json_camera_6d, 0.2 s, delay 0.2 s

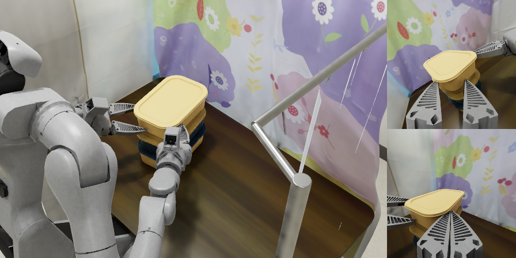R -40 -2 1528, 12 -50 86, 99 8 -9, 0. L -177 -32 1577, 82 -1 57, 30 86 -42, 77. Camera 1255, 0 -72 -69
{"right": {"position": [-0.040, -0.002, 1.528], "rotation": [0.020, -0.861, -0.508, 0.993, 0.078, -0.094], "gripper": 0.000}, "left": {"position": [-0.177, -0.032, 1.577], "rotation": [0.484, -0.514, -0.708, 0.296, 0.858, -0.420], "gripper": 0.077}}

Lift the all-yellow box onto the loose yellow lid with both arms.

{"right": {"position": [-0.055, 0.009, 1.537], "rotation": [0.025, -0.857, -0.515, 0.995, 0.069, -0.066], "gripper": 0.000}, "left": {"position": [-0.171, -0.016, 1.573], "rotation": [0.465, -0.523, -0.715, 0.281, 0.853, -0.441], "gripper": 0.075}}
